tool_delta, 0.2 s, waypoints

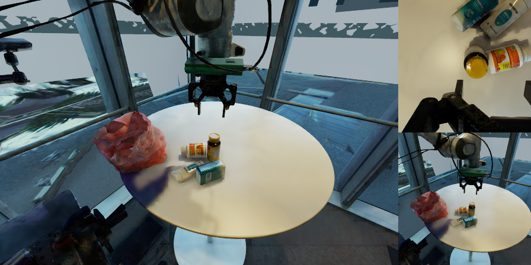R 41 223 468, 0 100 0, -98 0 20, 76. Camera 418, 0 53 85, 100 0 0

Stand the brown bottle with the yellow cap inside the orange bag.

R495490504500500500499
